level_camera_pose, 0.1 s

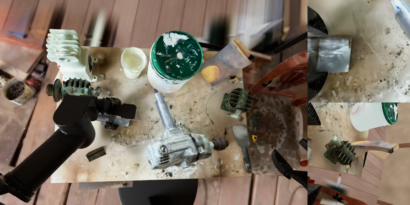R 521 624 -23, -26 59 76, 95 3 30, 105. L -59 846 87, 25 97 -3, -13 0 -99, 73. Camera 859, 11 98 17, 99 -12 0
R630656244474559576595503530105 L485711272525597497487500401073

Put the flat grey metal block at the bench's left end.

L485712271525597497487500401032
